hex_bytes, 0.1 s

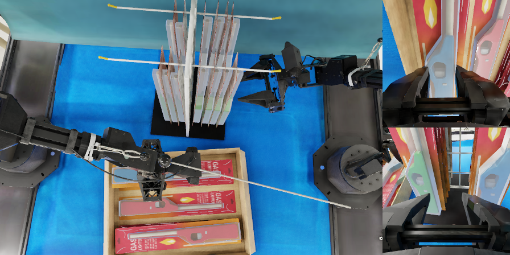R 142 772 321, -96 25 -11, -9 8 99, 50. L -96 841 102, -3 100 0, 5 0 -100, 36. Camera 916, 1 96 27, 100 -1 0

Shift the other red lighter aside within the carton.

7E876982985E77D81E48F7BD7C179A79B81F85DFFF
